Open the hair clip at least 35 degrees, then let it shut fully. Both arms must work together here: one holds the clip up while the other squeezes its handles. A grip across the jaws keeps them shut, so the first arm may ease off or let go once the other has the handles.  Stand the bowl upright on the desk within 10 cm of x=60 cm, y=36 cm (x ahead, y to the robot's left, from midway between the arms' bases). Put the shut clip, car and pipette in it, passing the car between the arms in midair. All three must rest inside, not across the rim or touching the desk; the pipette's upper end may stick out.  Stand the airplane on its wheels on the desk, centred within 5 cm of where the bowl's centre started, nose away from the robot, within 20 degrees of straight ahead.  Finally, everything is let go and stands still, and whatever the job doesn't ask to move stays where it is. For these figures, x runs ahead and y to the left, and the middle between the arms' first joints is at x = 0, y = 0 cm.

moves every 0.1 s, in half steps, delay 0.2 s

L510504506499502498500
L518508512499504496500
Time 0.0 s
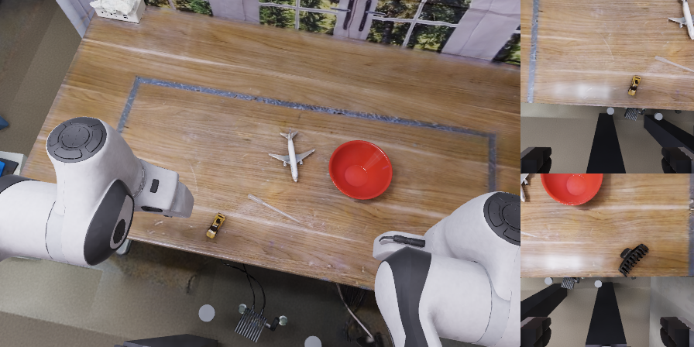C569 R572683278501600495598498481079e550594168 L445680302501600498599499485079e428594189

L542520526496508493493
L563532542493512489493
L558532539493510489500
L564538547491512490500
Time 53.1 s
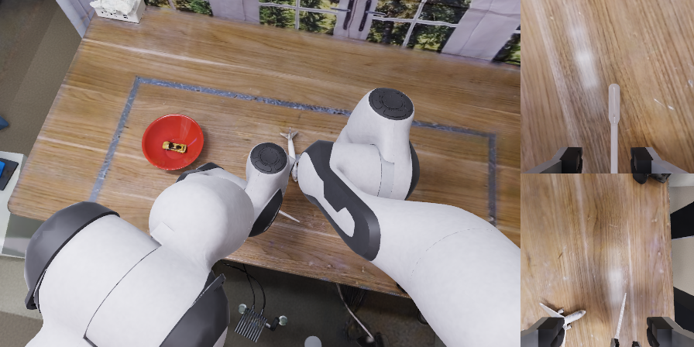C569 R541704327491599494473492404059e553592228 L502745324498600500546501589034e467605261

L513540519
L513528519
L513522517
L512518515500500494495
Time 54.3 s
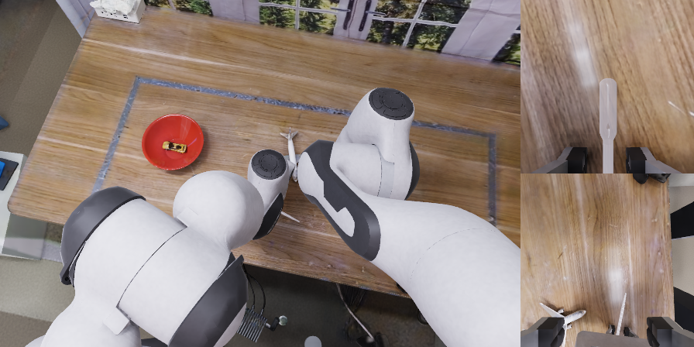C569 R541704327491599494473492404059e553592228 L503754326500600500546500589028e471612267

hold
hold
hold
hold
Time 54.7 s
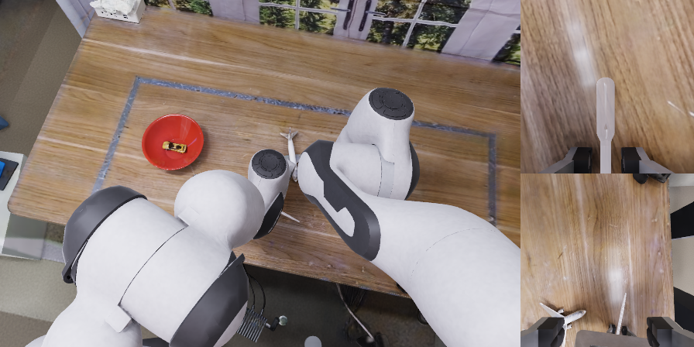C569 R541704327491599494473492404059e553592228 L504754326500600500546500589021e471612267

L499498498500500500496
hold
hold
hold
hold
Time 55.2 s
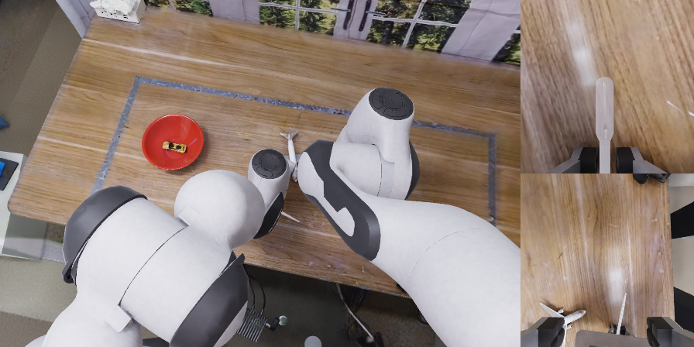C569 R541704327491599494473492404059e553592228 L504754326500600500546500589014e471612267

hold
L499498498500500500495
L499498498500500500495
L499498498500500500495
L499498498500500500495
L499498498500500500495
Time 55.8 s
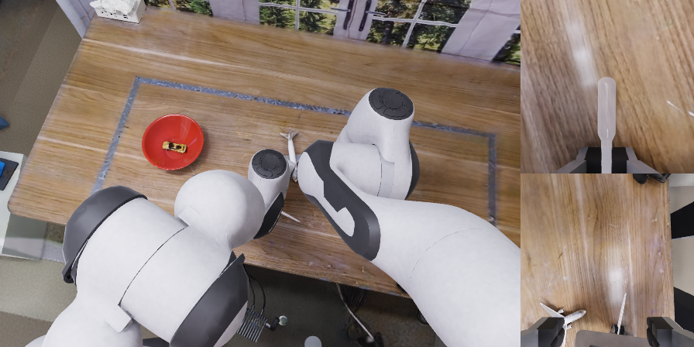C569 R541704327491599494473492404059e553592228 L504754326500600500546500589007e471612267

L499498498500500500495
L498498499500500500495
L498498499500500500495
L498492499500500500508
L498486499
L498464499
L498444499
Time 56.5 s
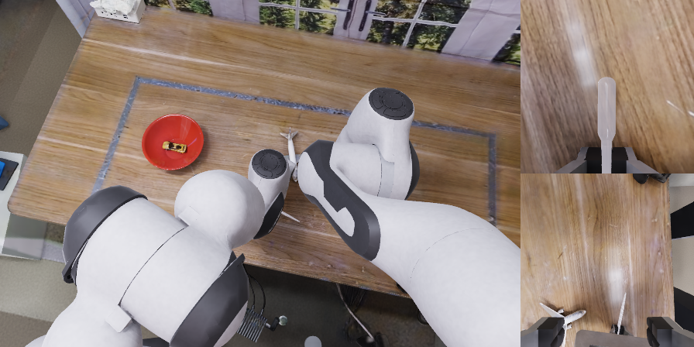C569 R541704327491599494473492404059e553592228 L504754326500600500546500589006e471612267

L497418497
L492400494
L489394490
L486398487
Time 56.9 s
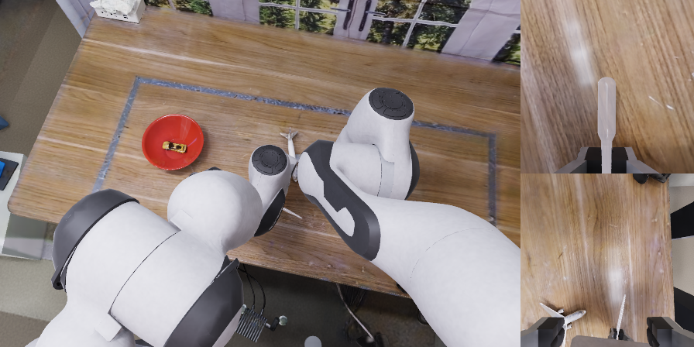C569 R541704327491599494473492404059e553592228 L505750327501600501546498589006e470610265

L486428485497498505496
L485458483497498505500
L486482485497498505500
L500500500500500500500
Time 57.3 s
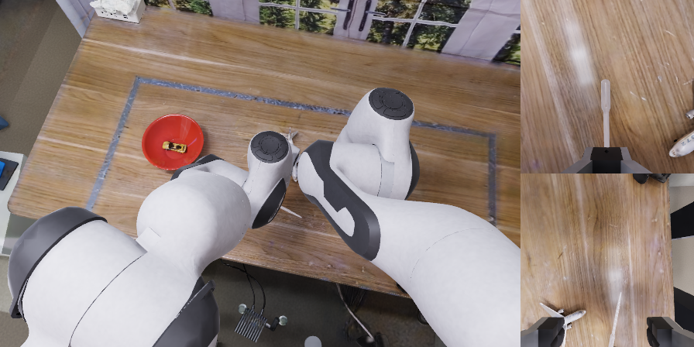C569 R541704327491599494473492404059e553592228 L505735328503600502547497588000e464602258

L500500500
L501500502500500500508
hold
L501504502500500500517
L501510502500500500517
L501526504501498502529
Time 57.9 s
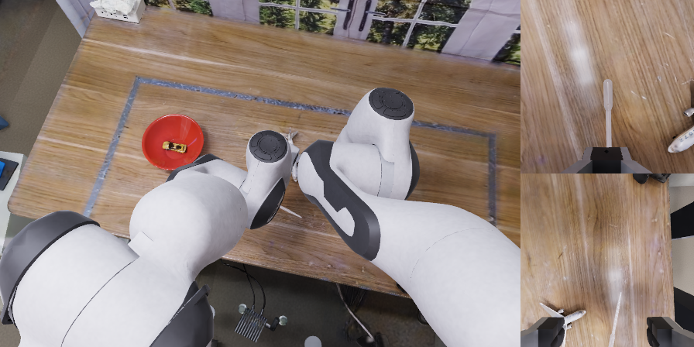C569 R541704327491599494473492404059e553592228 L505734327503600501547497588002e463601257

L500542506499498502516
L498562509499496504513
L501574510497496505500
L504564514
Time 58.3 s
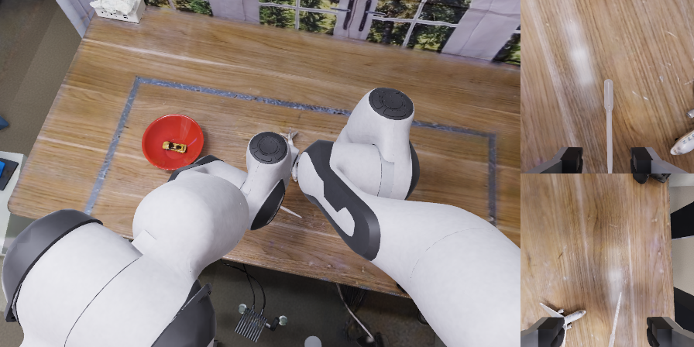C569 R541704327491599494473492404059e553592228 L505736327502600501547498588034e464602258

L506560515
L506552517
L505546517
L505536517
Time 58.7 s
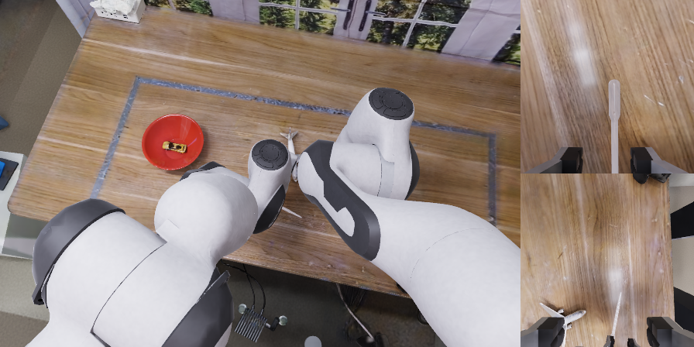C569 R541704327491599494473492404059e553592228 L504744327500600500546500589034e468606262

L504532515
L504528515
L504528514
L504524514
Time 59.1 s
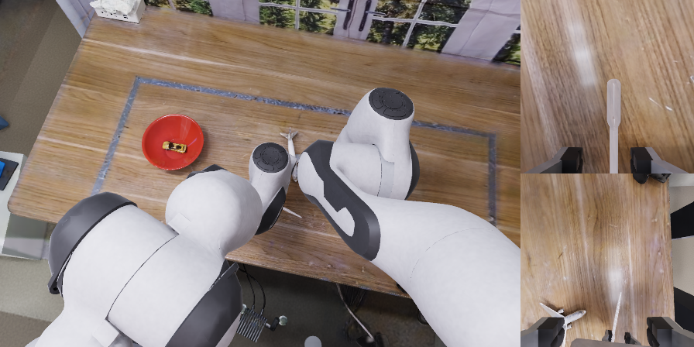C569 R541704327491599494473492404059e553592228 L504749327500600500545500589034e470609264

L503524512
L503524512
L505522511
L505522511
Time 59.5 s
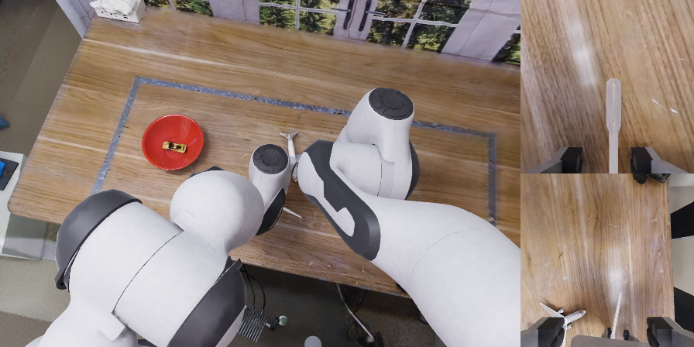C569 R541704327491599494473492404059e553592228 L504751327500600500545500589034e470610265

L505520511
L503518512
L503514512500500500495
L504512514500500500495
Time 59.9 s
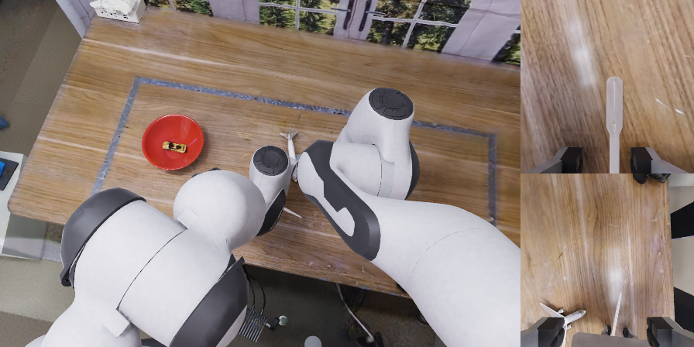C569 R541704327491599494473492404059e553592228 L504752327500600500545500589034e471611266

L504510514
L503510512500500500505
L501510510
L500508506
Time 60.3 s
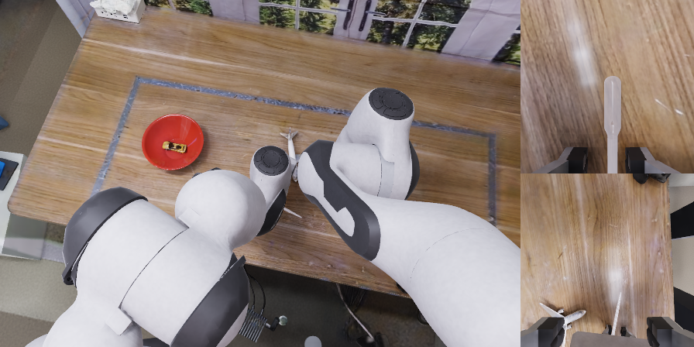C569 R541704327491599494473492404059e553592228 L505753328500600500545500589027e471612267

L501504504
L502502501500500500496
hold
hold
